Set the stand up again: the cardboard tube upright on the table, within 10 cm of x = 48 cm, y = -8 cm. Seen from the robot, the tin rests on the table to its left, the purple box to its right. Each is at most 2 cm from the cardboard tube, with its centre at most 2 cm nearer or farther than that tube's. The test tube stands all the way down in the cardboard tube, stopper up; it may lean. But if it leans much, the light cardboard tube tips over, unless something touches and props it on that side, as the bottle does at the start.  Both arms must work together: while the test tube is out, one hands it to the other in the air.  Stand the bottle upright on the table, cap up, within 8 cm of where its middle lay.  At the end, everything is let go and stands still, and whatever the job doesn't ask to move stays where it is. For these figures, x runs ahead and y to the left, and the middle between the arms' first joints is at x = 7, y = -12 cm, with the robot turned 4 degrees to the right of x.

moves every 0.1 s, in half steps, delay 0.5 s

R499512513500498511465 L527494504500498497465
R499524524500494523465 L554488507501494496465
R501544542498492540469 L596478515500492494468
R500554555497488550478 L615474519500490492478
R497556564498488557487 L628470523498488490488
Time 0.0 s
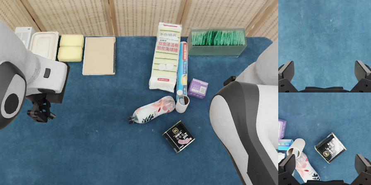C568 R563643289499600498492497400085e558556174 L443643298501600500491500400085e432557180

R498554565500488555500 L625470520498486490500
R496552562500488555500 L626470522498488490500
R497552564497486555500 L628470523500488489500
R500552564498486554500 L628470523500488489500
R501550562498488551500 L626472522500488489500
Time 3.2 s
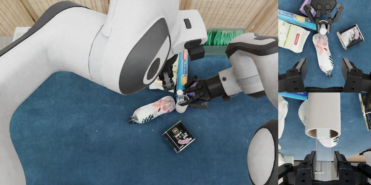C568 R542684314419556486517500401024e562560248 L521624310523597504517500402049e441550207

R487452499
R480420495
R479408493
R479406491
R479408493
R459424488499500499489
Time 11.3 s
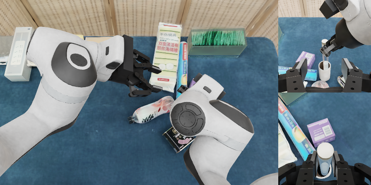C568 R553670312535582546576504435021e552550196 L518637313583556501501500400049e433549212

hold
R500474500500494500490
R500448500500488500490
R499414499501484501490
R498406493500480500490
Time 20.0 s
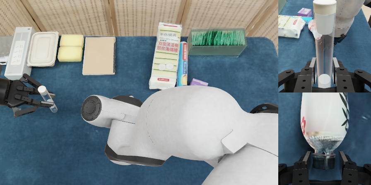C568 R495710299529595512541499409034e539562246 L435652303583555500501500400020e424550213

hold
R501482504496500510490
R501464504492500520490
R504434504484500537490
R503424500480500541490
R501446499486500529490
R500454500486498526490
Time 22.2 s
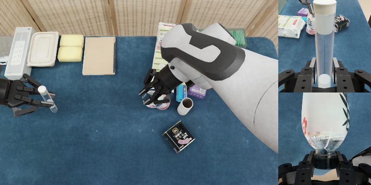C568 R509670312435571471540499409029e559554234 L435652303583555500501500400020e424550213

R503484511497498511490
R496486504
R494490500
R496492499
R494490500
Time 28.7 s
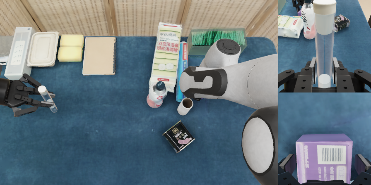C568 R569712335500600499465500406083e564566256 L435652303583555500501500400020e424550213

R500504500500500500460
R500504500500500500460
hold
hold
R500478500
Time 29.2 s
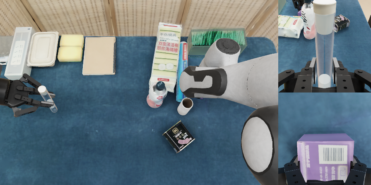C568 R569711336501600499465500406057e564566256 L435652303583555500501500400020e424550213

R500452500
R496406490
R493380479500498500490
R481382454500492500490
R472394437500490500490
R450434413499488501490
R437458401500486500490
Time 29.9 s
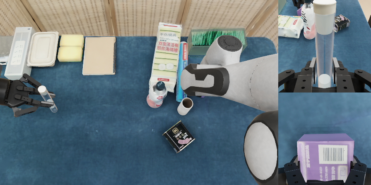C568 R569705336501600500465500406057e563563251 L435652303583555500501500400020e424550213

R427490394500488500490
R429498395501488501490
R420508404501488501490
R415512410503486500490
R400524434501486499490
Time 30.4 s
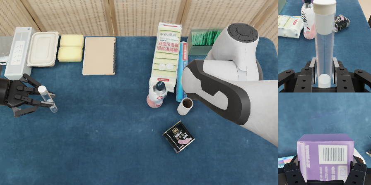C568 R561680321501600499474499403057e560551225 L435652303583555500501500400020e424550213

R392532451500488500490
R387544482500488500490
R385550498501488501490
R389556518501492501490
R392556523500494500490
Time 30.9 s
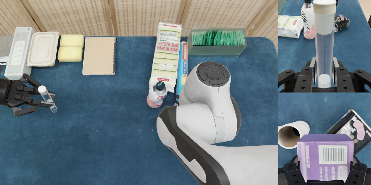C568 R540682296502600499487500401057e556549206 L435652303583555500501500400020e424550213

R400556532499494499490
R407554536500494500490
R441550529
R471546516
R497522506
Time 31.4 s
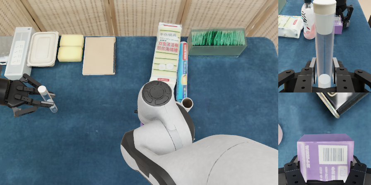C568 R511694292501600500497500400057e550551220 L435652303583555500501500400020e424550213

R497502506
R497492503
R500496500
hold
hold
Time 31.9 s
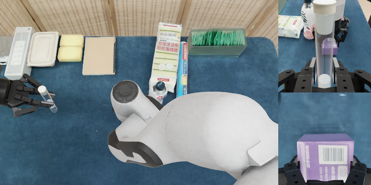C568 R495708298501600499501499400057e544559242 L435652303583555500501500400020e424550213

hold
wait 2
R500514500
R500526500
R499524501500500500528
R497510503500500500528
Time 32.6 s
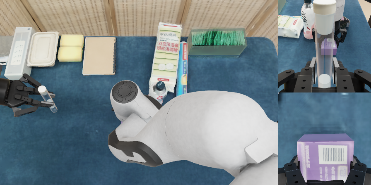C568 R494708298501600500501500400057e543559243 L435652303583555500501500400020e424550213

R497498506500500500528
R499500501500500500521
R500500500500500500512
hold
hold
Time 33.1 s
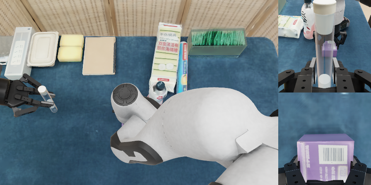C568 R495711298501600500501500400061e543561245 L435652303583555500501500400020e424550213

hold
R500474500
R500448500
R514414494500500500485
R527404487499500499485
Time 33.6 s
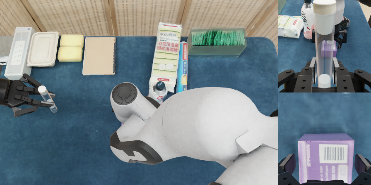C568 R494711298501600500501500400085e543560243 L435652303583555500501500400020e424550213

R569432475494504500489
R597464466493508502500
R622492462493510502500
R622494462497510500500
R618490461497510500500
R619490460494508500500
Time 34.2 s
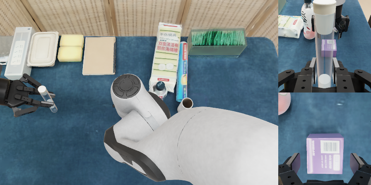C568 R499694297502600500500500400071e547553229 L435652303583555500501500400020e424550213

R617492462494508500500
R611492468496508501500
R586496474497506500500
R563496480
R525498494
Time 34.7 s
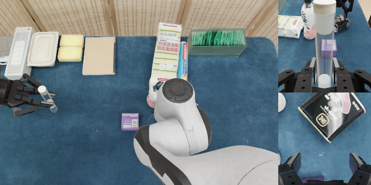C568 R529690288502600495490495401070e553550209 L435652303583555500501500400020e424550213

R508498497
hold
hold
R513522498
R528544497497500500500
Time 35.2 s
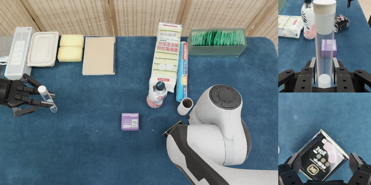C568 R552689281501600492485492402070e557550198 L435652303583555500501500400020e424550213

R535576498
R531590502
R510584504
R497570503
R480536509
R469514509
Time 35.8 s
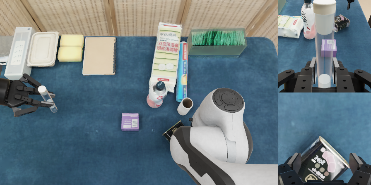C568 R555695280501600490485491402070e557550204 L435652303583555500501500400020e424550213

R449500501501498499500
R436500488501496499500
R415500476501496499500
R402500472501496496500
R395500465501504496500
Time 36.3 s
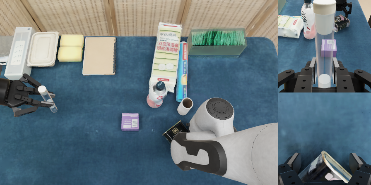C568 R555711280501600490485491402070e558552228 L435652303583555500501500400020e424550213

R395500462503510497500
R399500464504520499500
R396500464507530498500
R395502468507536501500
R393504472509540503500
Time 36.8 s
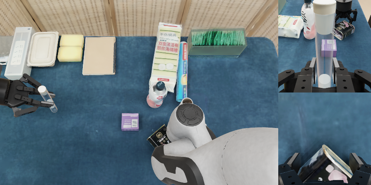C568 R535711276504600492487492401070e553552227 L435652303583555500501500400020e424550213

R394504484507542504500
R388504489507542504500
R390502505503542503500
R393502516500544500500
R402502544499540499500
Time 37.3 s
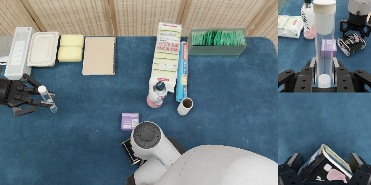C568 R508711267503600496463498407070e545553226 L435652303583555500501500400020e424550213

R409504563500534500500
R438506585500514500500
R461506596499496499500
R482502582499484499500e479522527
R491502564500478500500e483516517
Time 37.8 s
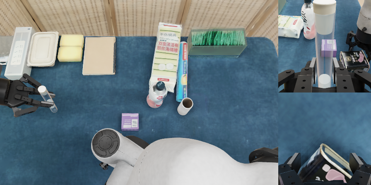C568 R480711267500600499429500429070e537557233 L435652303583555500501500400020e424550213

R496502521500488500500
R499502504
hold
hold
hold
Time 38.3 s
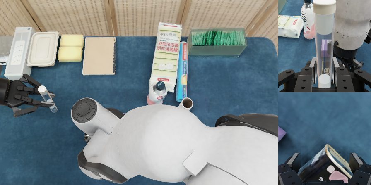C568 R468711288501600499428500431070e530563242 L435652303583555500501500400020e424550213

R508482494
R517462486
R515420484
R508396489
R530396495499494501505
R558414495497486500505
R599452492499478501500
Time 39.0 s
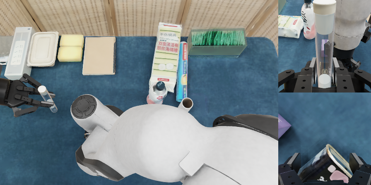C568 R469710289501600500430500429070e531563241 L435652303583555500501500400020e424550213

R614472491499472501500
R627488492499470501500
R626488496500470500500
R620486508501470501500
R621488516500468503500
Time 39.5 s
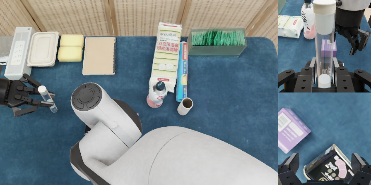C568 R480685287501600500437500422075e545552222 L435652303583555500501500400020e424550213

R620488537499468501500
R614488549500470500500
R603486563500470500500
R598486569500470500500
R595490572499472499500
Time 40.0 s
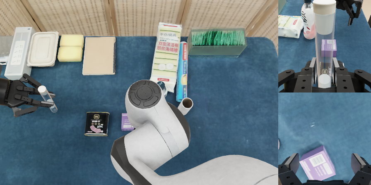C568 R510682288501600500459500409075e556549208 L435652303583555500501500400020e424550213

R590492570499472499500
R566494550499478501500
R546494536499486501500
R516498512499494501500
R501500504
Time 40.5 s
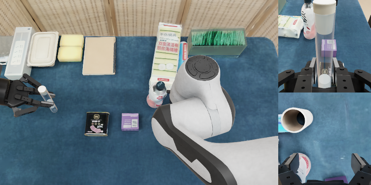C568 R539679303501600500487500401075e562549209 L435652303583555500501500400020e424550213

R494500497
R496500499
R497500497
hold
hold
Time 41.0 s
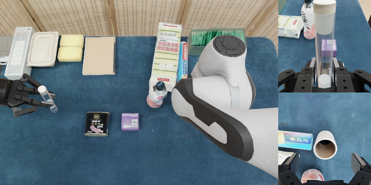C568 R552678313501600500500500400075e562550216 L435652303583555500501500400020e424550213

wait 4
R500530500
R499560499
R499590501
R499594504
R500568506
R501546504
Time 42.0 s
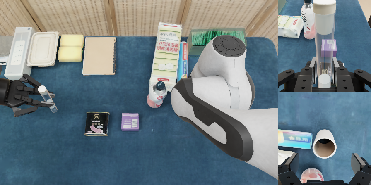C568 R552679313500600499500499400075e561550219 L435652303583555500501500400020e424550213

R499518504503500500460
R497506503501500499460
R499500501500500500460
R501500501500500500460
R503500503500500500460
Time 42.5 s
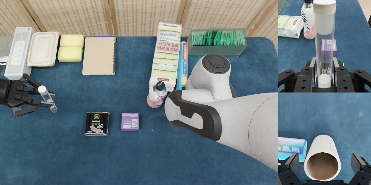C568 R552697312501600499500499400075e557553231 L435652303583555500501500400020e424550213

R501502501500500500460
R501502501500500500460
R501502501500500500460
R501476501
R501450501
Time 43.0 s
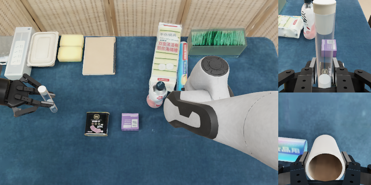C568 R551699313501600500500500400046e556553233 L435652303583555500501500400020e424550213

R493414493
R486400486
R455430465
R427466449
R401500433
